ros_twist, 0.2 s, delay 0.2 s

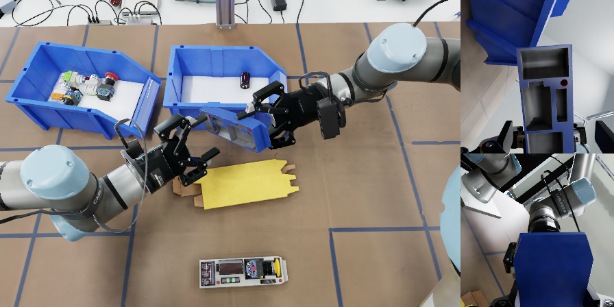R 469 -32 230, -34 93 -11, 50 28 82, 60. L 474 36 209, 61 -79 -8, 44 25 86, 83. Camera 152 2 771, 44 -1 -90, -2 -100 0

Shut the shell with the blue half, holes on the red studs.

right_twist: {linear: {x: 0.000, y: 0.000, z: 0.000}, angular: {x: 0.00, y: 0.00, z: 0.00}}
right_gripper: {position: 0.042}
left_twist: {linear: {x: -0.062, y: -0.035, z: 0.029}, angular: {x: 0.19, y: -0.82, z: -0.50}}
left_gripper: {position: 0.084}
